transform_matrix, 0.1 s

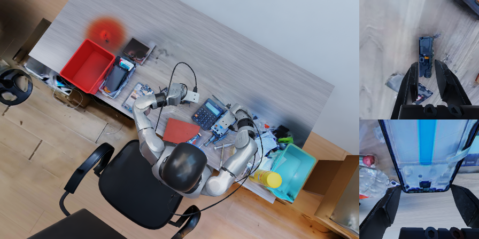R 357 -88 56, 18 -6 -98, 26 97 -1, 73. L 288 167 27, 4 -16 -99, -94 -34 2, 22. Camera 40 35 1218, 13 8 -99, 52 -86 0
right matrix: -0.949 0.258 0.181 0.357 0.252 0.966 -0.056 -0.088 -0.190 -0.008 -0.982 0.056; gripper: 0.073
left matrix: 0.342 -0.939 0.042 0.288 -0.925 -0.344 -0.159 0.167 0.164 0.015 -0.986 0.027; gripper: 0.022

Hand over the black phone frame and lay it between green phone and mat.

right matrix: -0.949 0.258 0.181 0.357 0.252 0.966 -0.056 -0.088 -0.190 -0.007 -0.982 0.056; gripper: 0.058
left matrix: 0.364 -0.930 0.056 0.291 -0.916 -0.368 -0.156 0.167 0.165 0.006 -0.986 0.023; gripper: 0.012
